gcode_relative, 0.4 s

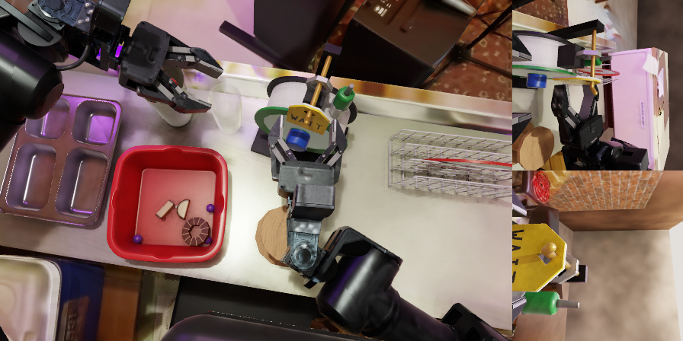R 403 -19 245, 100 9 -3, 9 -100 0, 76. L 410 137 296, -9 -90 -43, -99 10 0, 51. Camera 183 25 802, 22 4 -97, 17 -99 0

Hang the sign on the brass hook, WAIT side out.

T1 G91 G1 X-8.0 Y-1.2 Z0.6 A-0.1 B-0.2 C0.0 S79.9
T2 G91 G1 X0.0 Y0.0 Z0.0 A0.0 B0.0 C0.0 S52.4
